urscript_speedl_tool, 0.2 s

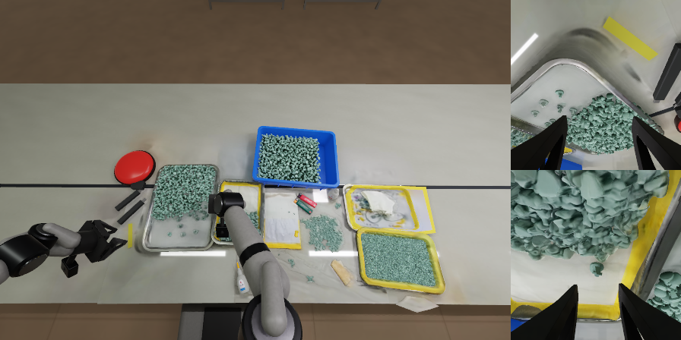R -108 746 229, 1 95 30, -100 0 0, 34. L -435 667 97, 22 94 26, -76 0 65, 54. Camera 791, 0 89 45, 100 0 0

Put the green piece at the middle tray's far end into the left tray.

speedl(in_tool([-0.003, -0.012, 0.043, 0.02, -0.06, 0.01]), a=5) # right
rq_move(160) # right
speedl(in_tool([0.000, 0.000, 0.000, 0.00, 0.00, 0.00]), a=5) # left
rq_move(100) # left
